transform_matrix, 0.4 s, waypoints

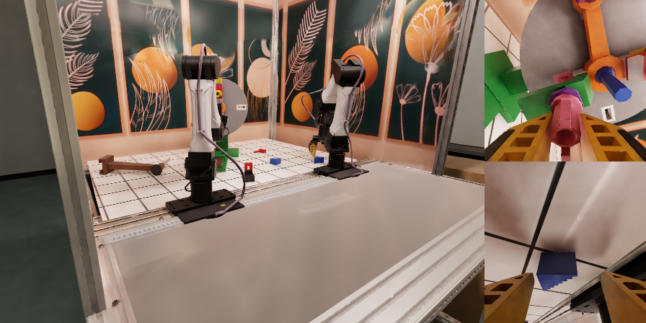R 112 -350 34, -15 25 -96, -89 -45 2, 63. L 352 52 184, 83 -55 1, -17 -24 96, 22. Camera -667 608 328, 80 -54 -26, -55 -83 0
right matrix: 0.429 -0.891 -0.149 0.112 -0.856 -0.453 0.249 -0.350 -0.289 0.021 -0.957 0.034; gripper: 0.063
left matrix: 0.526 -0.174 0.833 0.352 0.799 -0.236 -0.554 0.052 0.293 0.956 0.015 0.184; gripper: 0.022

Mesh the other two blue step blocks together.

right matrix: 0.428 -0.897 -0.108 0.123 -0.867 -0.441 0.231 -0.351 -0.255 -0.005 -0.967 0.023; gripper: 0.062
left matrix: 0.526 -0.174 0.833 0.352 0.798 -0.237 -0.554 0.052 0.294 0.956 0.015 0.184; gripper: 0.012
